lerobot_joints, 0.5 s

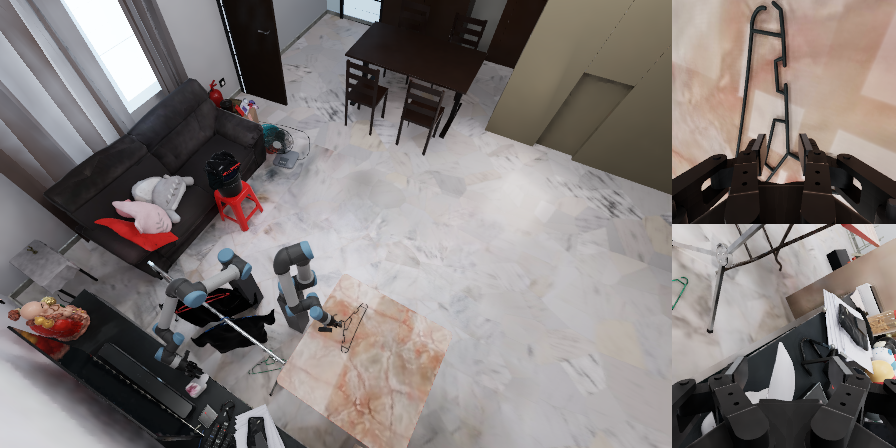R joints -189 -35 81 -119 -35 -174, 716 -26 714, -4 84 -54, 44 50 74, 72. L joints -133 -90 150 -164 -64 35, 59 668 819, -17 46 -87, 22 -84 -49, 30. Camera 608 923 3115, -47 -23 -85, -44 90 0
{"right_j1.pos": -189.3, "right_j2.pos": -34.6, "right_j3.pos": 81.4, "right_j4.pos": -119.2, "right_j5.pos": -34.9, "right_j6.pos": -173.5, "right_grip.pos": 85, "left_j1.pos": -132.8, "left_j2.pos": -90.1, "left_j3.pos": 150.2, "left_j4.pos": -164.4, "left_j5.pos": -63.9, "left_j6.pos": 34.8, "left_grip.pos": 36}

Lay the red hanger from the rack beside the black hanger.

{"right_j1.pos": -191.3, "right_j2.pos": -37.6, "right_j3.pos": 81.3, "right_j4.pos": -113.7, "right_j5.pos": -35.4, "right_j6.pos": -176.8, "right_grip.pos": 85, "left_j1.pos": -132.8, "left_j2.pos": -90.1, "left_j3.pos": 150.2, "left_j4.pos": -164.4, "left_j5.pos": -63.9, "left_j6.pos": 34.8, "left_grip.pos": 36}
